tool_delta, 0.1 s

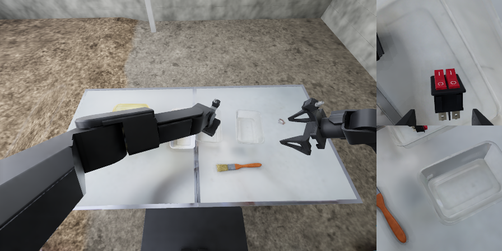R 327 445 234, -54 77 34, 53 1 85, 99. L 82 596 318, 21 97 15, 84 -10 -53, 41. Base. Camera 640, -1 87 49, 100 1 0

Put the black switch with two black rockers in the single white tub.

R500500500500500500499 L500500500500500500501 B500500500
